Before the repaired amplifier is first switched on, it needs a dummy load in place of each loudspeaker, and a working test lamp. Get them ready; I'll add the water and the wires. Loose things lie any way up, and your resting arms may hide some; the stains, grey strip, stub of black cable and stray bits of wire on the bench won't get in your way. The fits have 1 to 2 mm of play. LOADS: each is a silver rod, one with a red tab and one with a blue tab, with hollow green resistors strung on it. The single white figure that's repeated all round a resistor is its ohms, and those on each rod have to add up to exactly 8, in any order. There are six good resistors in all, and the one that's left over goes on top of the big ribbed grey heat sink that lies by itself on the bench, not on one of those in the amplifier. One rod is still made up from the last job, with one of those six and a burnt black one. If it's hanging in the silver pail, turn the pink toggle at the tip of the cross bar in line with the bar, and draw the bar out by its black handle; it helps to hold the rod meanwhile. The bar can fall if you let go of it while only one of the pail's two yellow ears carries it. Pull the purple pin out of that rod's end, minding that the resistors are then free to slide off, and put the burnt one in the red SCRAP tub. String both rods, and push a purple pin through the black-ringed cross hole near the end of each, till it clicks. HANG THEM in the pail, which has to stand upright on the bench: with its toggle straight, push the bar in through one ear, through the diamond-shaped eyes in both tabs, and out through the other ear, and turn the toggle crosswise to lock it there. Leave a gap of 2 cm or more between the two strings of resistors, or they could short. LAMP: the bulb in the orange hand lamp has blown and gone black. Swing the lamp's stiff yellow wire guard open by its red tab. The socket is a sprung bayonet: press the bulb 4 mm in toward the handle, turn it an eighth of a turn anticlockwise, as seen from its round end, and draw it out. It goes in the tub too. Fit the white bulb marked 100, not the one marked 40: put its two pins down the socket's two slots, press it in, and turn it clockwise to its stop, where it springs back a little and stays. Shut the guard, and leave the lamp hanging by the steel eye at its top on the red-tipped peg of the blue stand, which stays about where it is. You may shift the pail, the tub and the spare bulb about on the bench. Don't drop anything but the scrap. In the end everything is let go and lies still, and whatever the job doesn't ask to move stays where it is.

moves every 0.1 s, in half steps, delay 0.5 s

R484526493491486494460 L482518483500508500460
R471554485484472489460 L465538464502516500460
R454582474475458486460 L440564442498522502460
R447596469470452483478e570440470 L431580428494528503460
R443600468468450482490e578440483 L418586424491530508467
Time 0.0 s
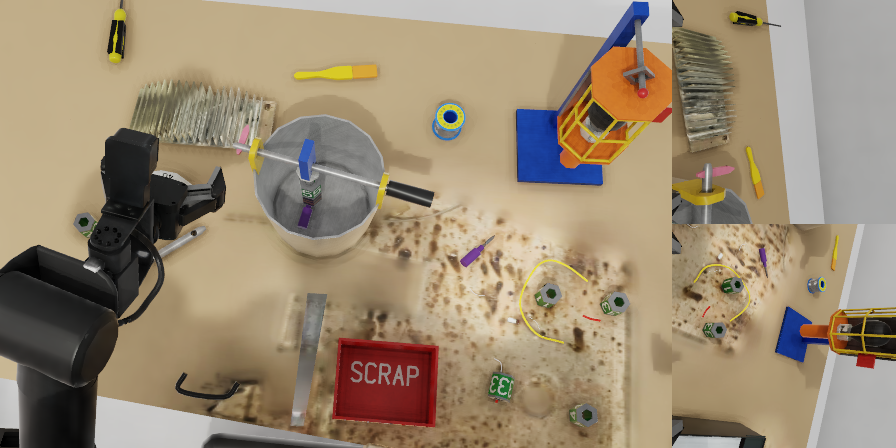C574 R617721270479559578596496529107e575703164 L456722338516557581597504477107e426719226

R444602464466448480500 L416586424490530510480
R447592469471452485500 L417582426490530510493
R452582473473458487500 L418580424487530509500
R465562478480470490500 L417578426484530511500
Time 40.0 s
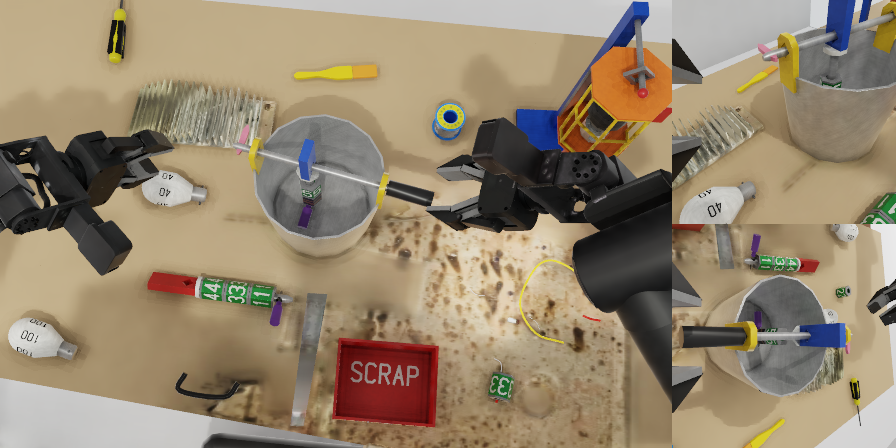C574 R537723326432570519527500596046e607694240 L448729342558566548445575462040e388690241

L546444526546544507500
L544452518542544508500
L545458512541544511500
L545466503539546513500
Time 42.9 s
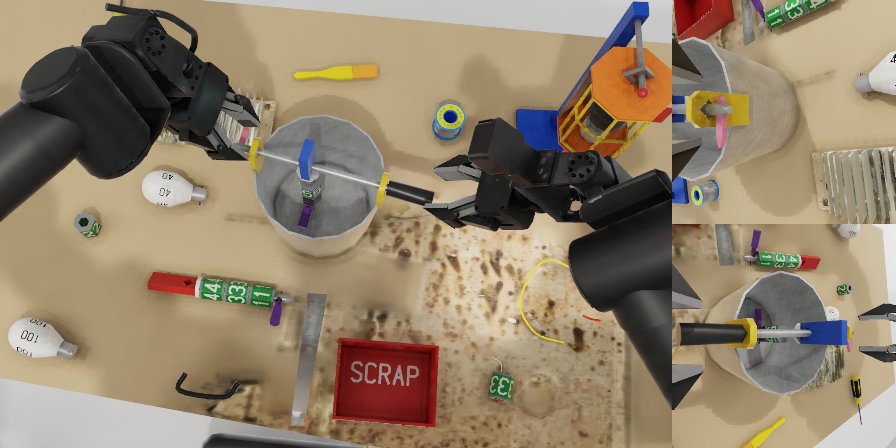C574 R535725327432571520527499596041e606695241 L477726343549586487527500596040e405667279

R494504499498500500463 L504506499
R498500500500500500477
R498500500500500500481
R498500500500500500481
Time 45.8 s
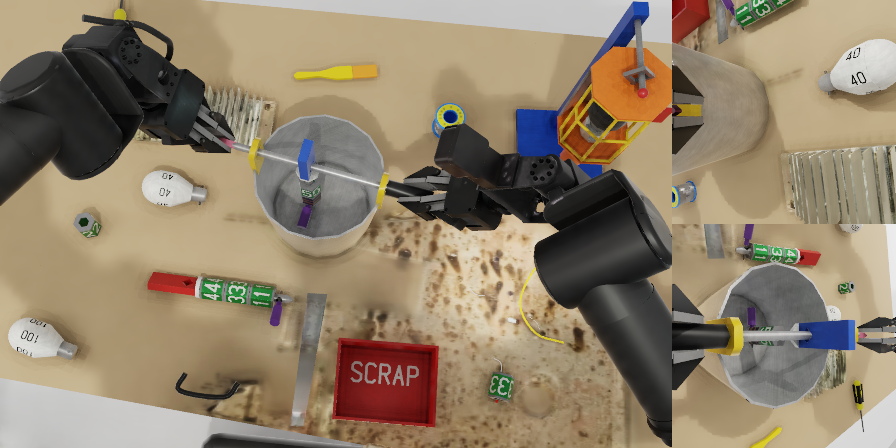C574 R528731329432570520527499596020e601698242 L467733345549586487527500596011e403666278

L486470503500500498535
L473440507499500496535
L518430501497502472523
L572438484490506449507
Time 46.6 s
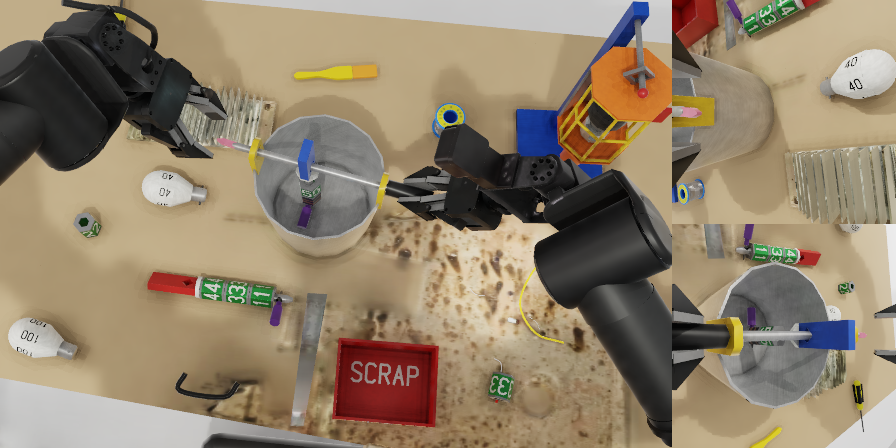C574 R528731329432570520527499596020e601698242 L466725345553583485528500596052e401664278

L523514494494496489500
L506508497
hold
hold
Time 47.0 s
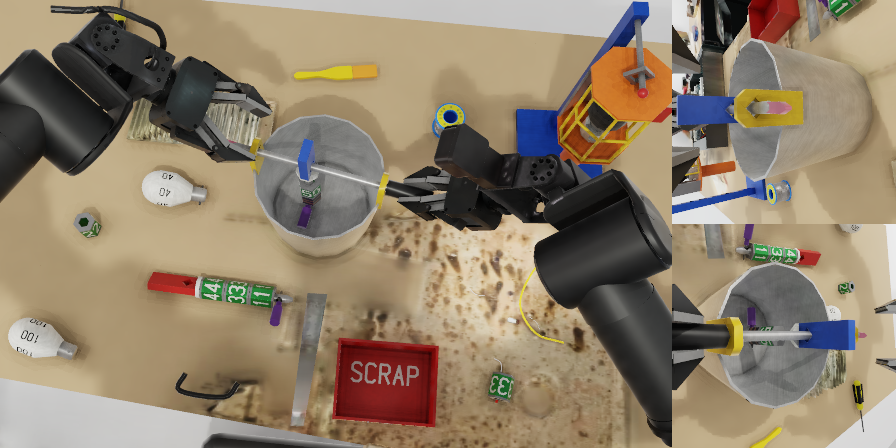C574 R528731329432570520527499596020e601698242 L483718341579557478529498596055e403669277

hold
L516514497500500498490
L535526491500500498490
L538528487498500500493
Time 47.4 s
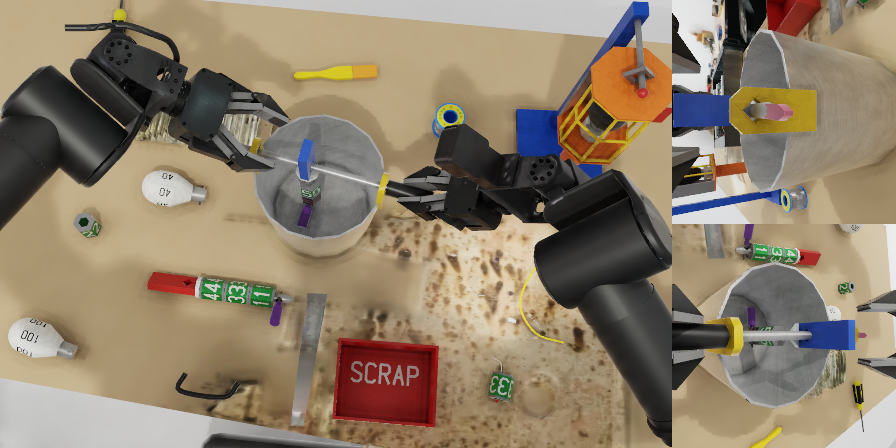C574 R528731329432570520527499596020e601698242 L487720339583550477527499596055e405673277

L532524488
L529520490
L526518489
L515512493500502500460
L507506495500502500460
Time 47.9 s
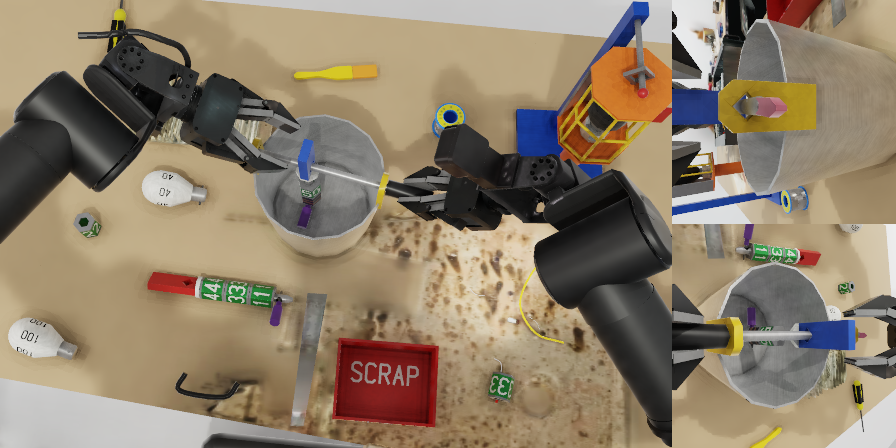C574 R528731329432570520527499596020e601698242 L491723339584549477526499596047e407675277

L502504498500500500467
L500504500500498502471
L500504500500500502471
L500504500500500500471
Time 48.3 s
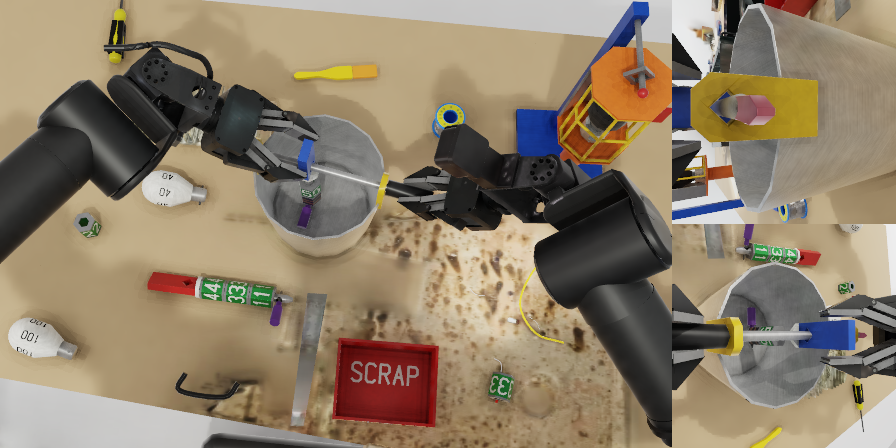C574 R528731329432570520527499596020e601698242 L496726337584549477526500596040e409676278

L500504500
L500504500
L500504500
L500504500
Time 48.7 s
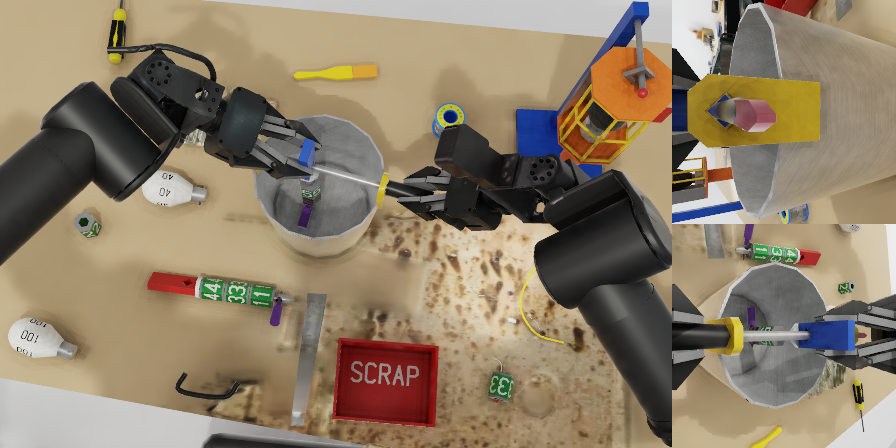C574 R528731329432570520527499596020e601698242 L497726337584549477527500596030e409677278

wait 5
R512500498
R523500494 L500502500
R533500492
R535500491 L496502503
R535502491 L494502503
R537502491 L494502503
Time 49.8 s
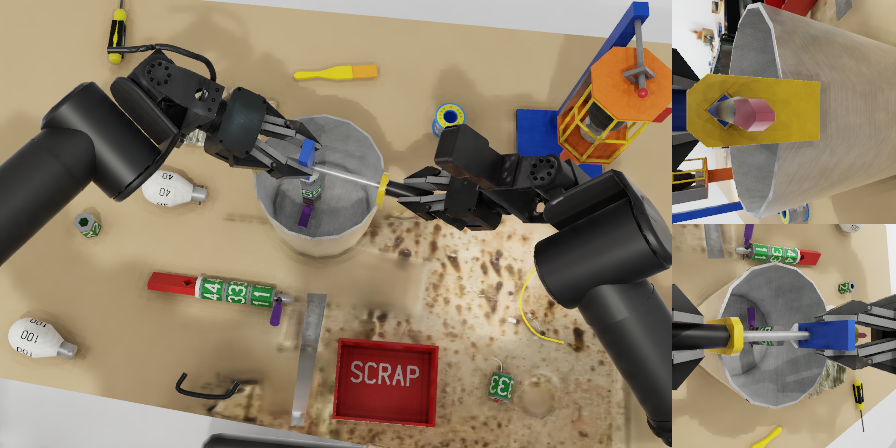C574 R528731329432570520527499596020e601698242 L497726337584549477527499596030e409677278

R543502490 L494502503
R547500489 L494502503
R553502488 L494502503
R557502487 L495502505
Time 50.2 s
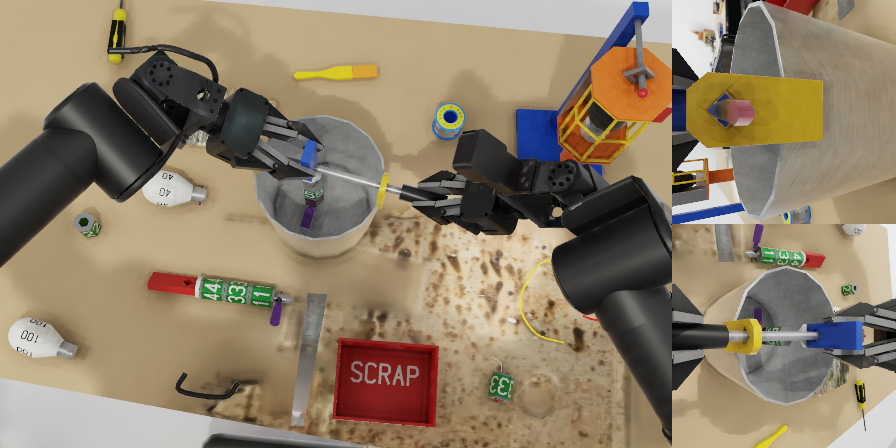C574 R534731327431570519527499596020e604697239 L498726336584549476527500596030e409677278

R560504484 L497500505
R564506484
R566506483
R568506483
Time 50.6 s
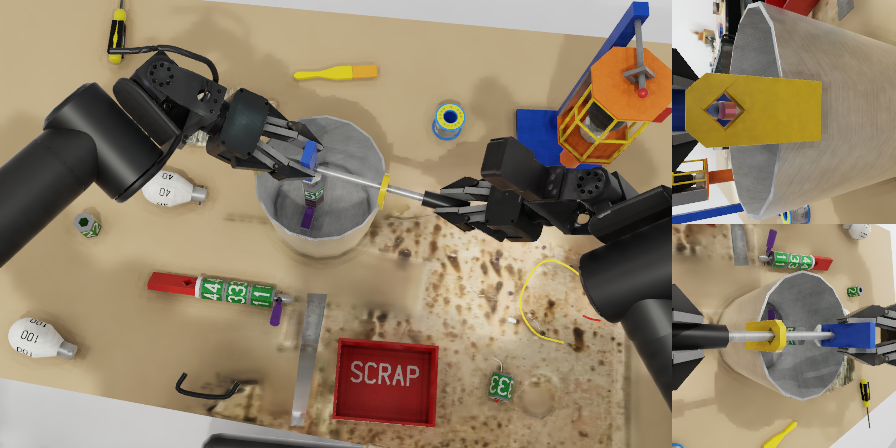C574 R541731325431570519526499596020e608696235 L498726336584549476527500596030e409677278

R564508484
R559508487e511494473
R538508495e503500485 L504494497
R518506501 L504494497
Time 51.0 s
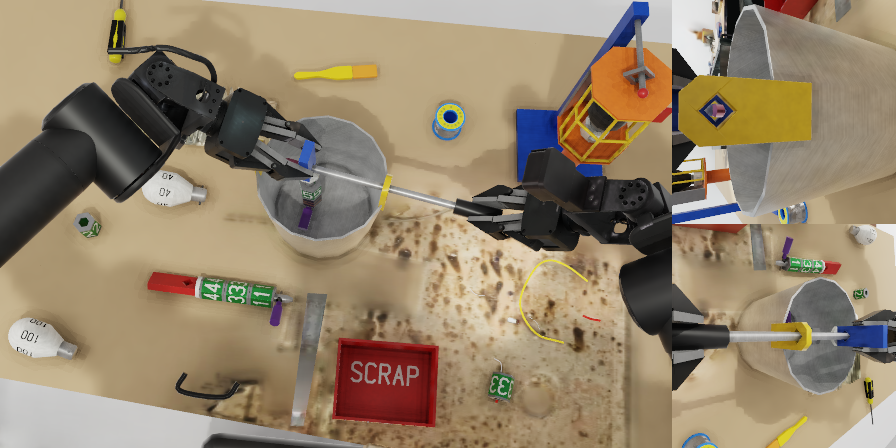C574 R552730322431569520526499597020e613693230 L497727336584549477527500596030e409677278

R511504504 L502494498
R511504504 L502496498
R511502504 L504496497
R509502504 L504496497
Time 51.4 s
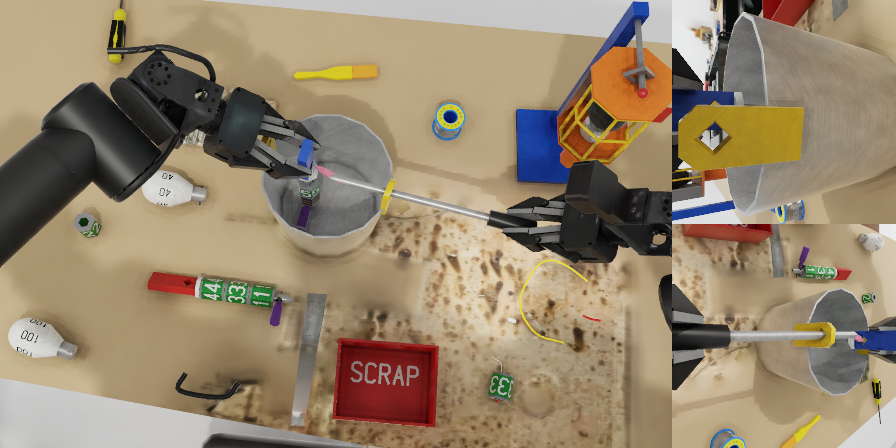C574 R562731319431570518525500597020e617691225 L497727337584550477526500597030e409677278

R509504504 L504496497
R511502504 L502496500
R511502504
R509502504
R509502504
R511502504
R511502504
R509502504 L498472500
R509502504 L494448503
R511502504 L493426505
R511502504 L493422503
R509502504 L496406503
R509502504 L498392502
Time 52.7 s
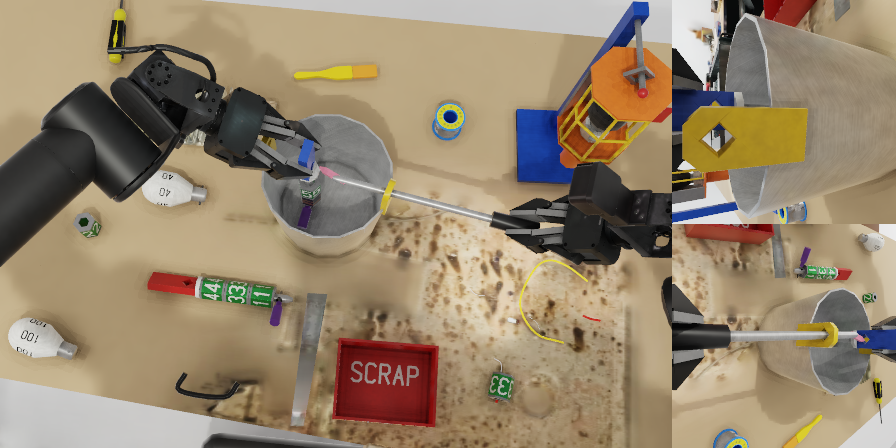C574 R562731318431570519526500597020e617691224 L497726337584549477527500596030e409676278

R509502504 L500384502
R511502504 L500386502
R511502504 L498394502
R509502504 L498402502
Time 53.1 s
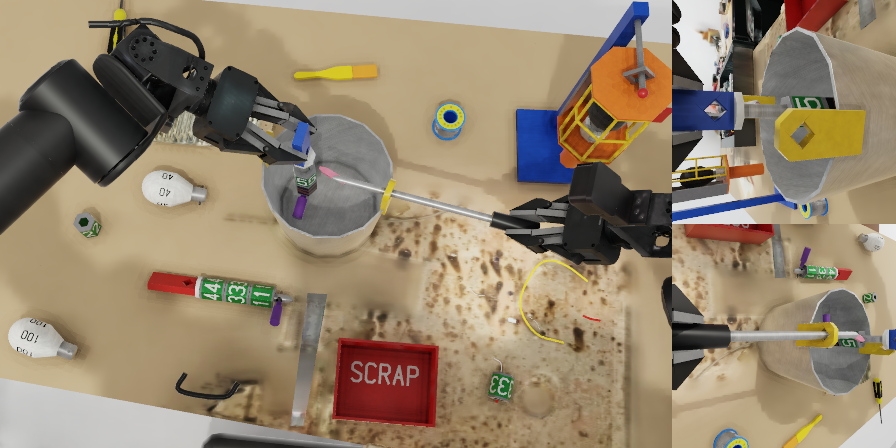C574 R562731318431570519526500597020e617691224 L496712337584549477526501596030e405670278

R485504505500504500490 L498426502
R460504504500506502490 L500446500
R444502505502508502490 L500474500
R442500507502508502490 L502490500
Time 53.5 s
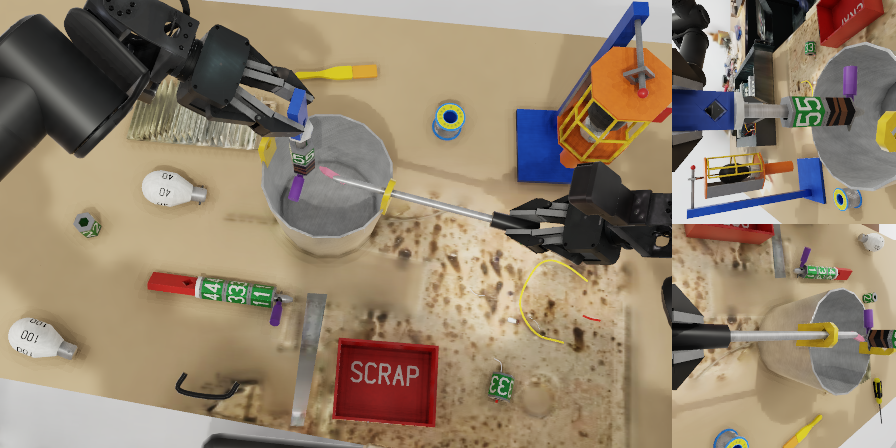C574 R562731318431570519526500597020e617691224 L496689337584549476527501596030e403661279

R445498509500506502490
R449498510500506500490
R471496508
R491496504
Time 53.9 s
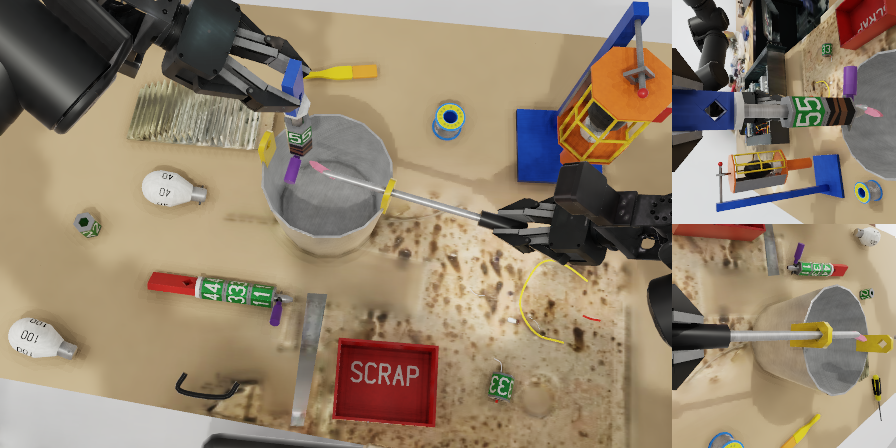C574 R557732319431569521529500596020e615693225 L495676338584549477527500596030e402656280

R501498504
R501498504
R501498504
R503498504
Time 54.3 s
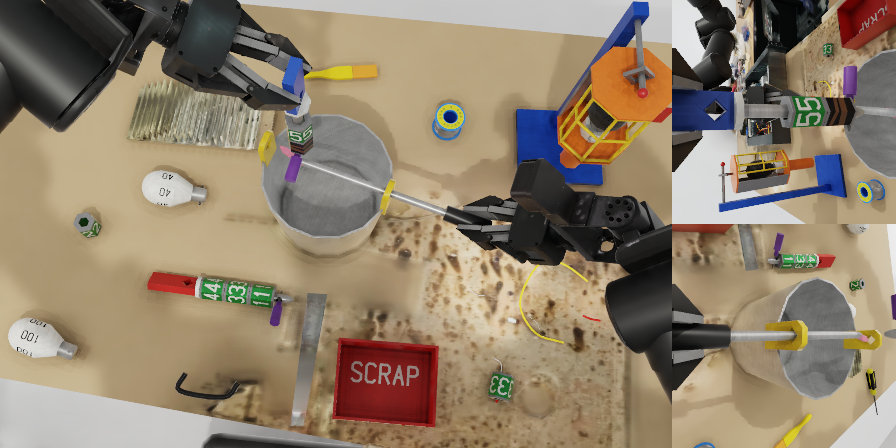C574 R547732320431569524533501594020e611696227 L496675337584549477527500596030e403655280

R503498504
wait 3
R496498501500502498490
R492496500497502494490
R486496503
R487498505
R486500503
R488500502
R492500502
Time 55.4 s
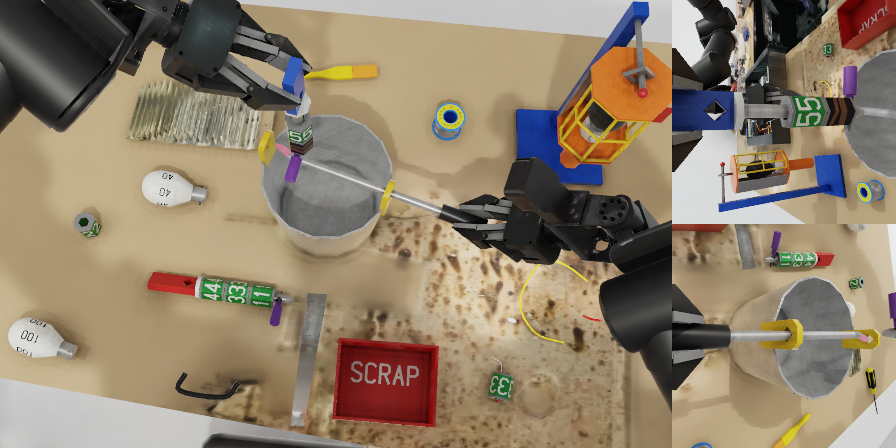C574 R545732320433570524534501594020e611697228 L496675337584549477527500596030e403655280

hold
hold
hold
R492500502
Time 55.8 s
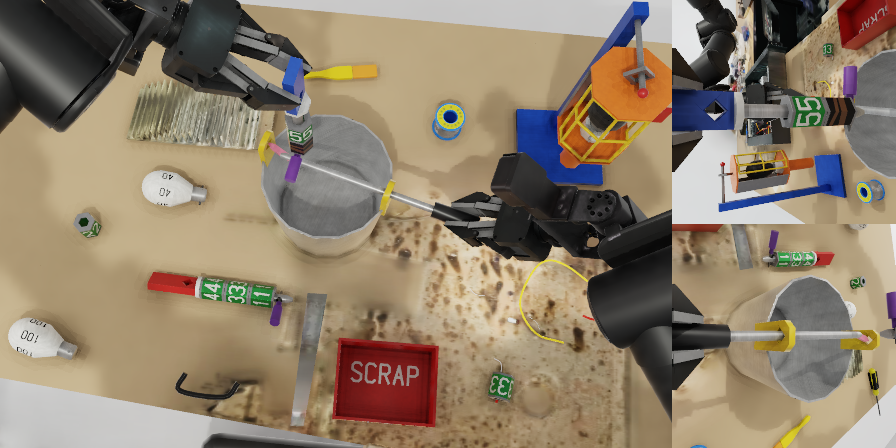C574 R543731321433571524534501594020e610697230 L496675337584549477527500596030e403655280

R487500505500502500490
R480498504500504500490
R478498504500506500490
R478498504
R479498506500504500490
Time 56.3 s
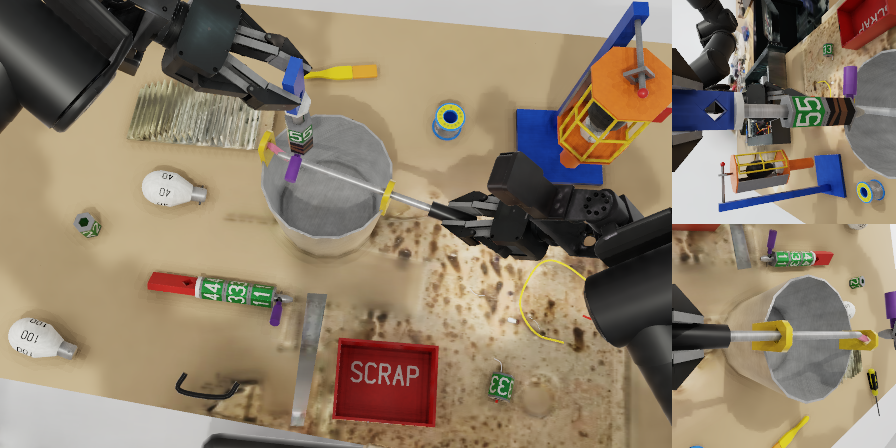C574 R542731321433571524534501594020e609697231 L496675337584549477527500596030e403655280

R487498505
R496498501
hold
hold
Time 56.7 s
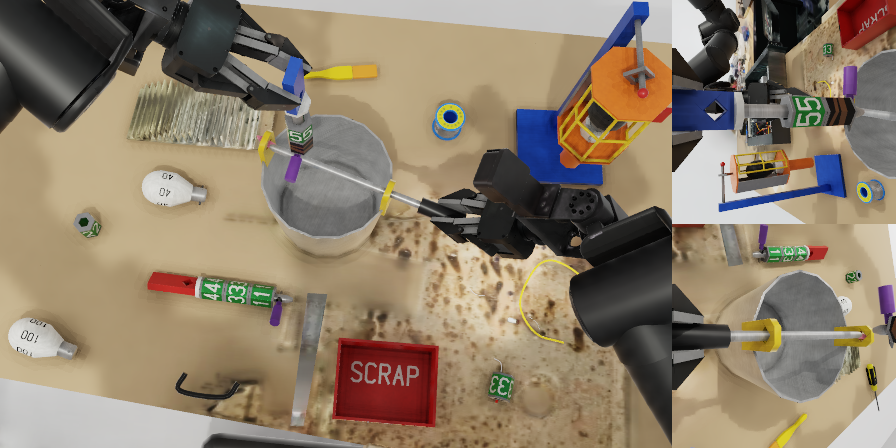C574 R538731322434571526537501593020e607699232 L496675337584549477527500596030e403655280

R502500500500500500516
R502500500500500500516
R502500500500500500513
hold
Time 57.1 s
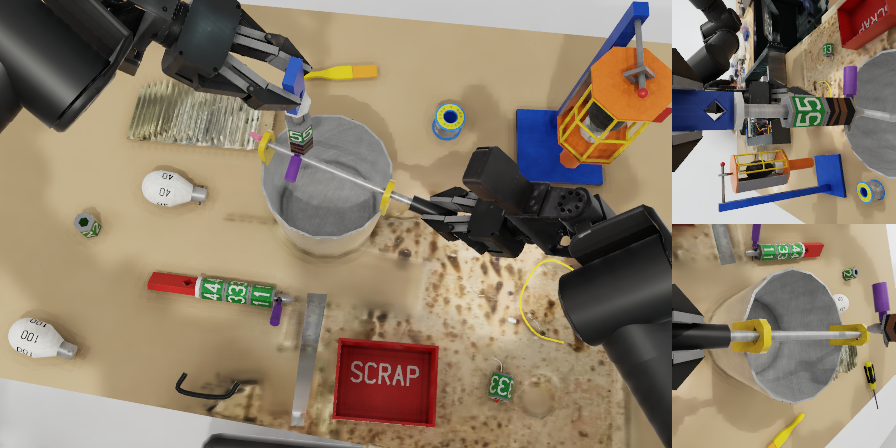C574 R536731323435571527539501592020e605700233 L496675337584549477527500596030e403655280

hold
hold
hold
hold
R522476490 L486512503486494492490
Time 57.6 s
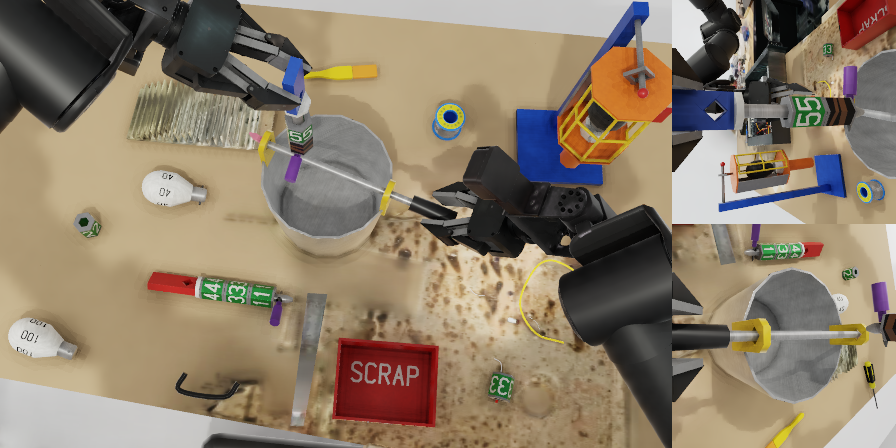C574 R536731323435571527539501592034e606699233 L496675337584549477527500596030e402655280

R545450481 L473522505472488483490
R515426495509496504500 L458540512459480475490
R469416506516492509500 L454544513452478471490
R426408516521488514500 L454548515450476471490
R405406524524486518500 L456546517450476471490
R395408526524484520500 L456546517449476469490
R395408528524484520500 L456548517449476469490
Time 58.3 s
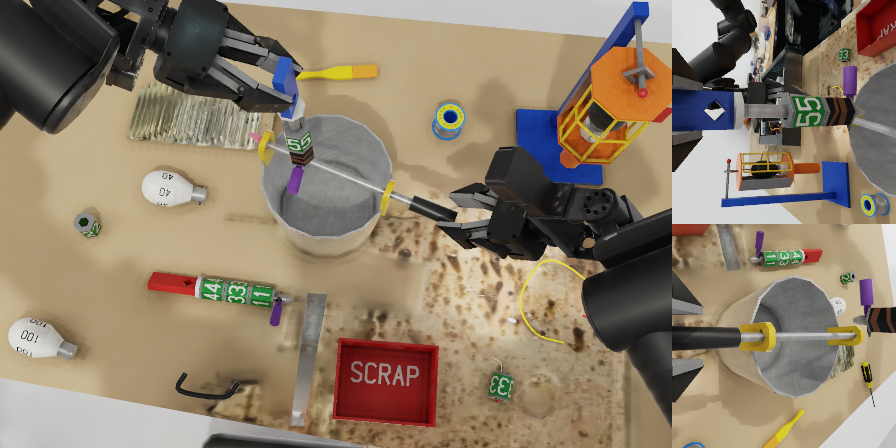C574 R541724321434570527538501592034e608697232 L493677338589538476522511597030e401659279

R405414526524486518500 L458548516450478471490
R413422525521488516500 L461546518449478469490
R434442519516490511500e452508536 L461546520451478469490
R452458513512492508500e460506526 L463550517451478469490
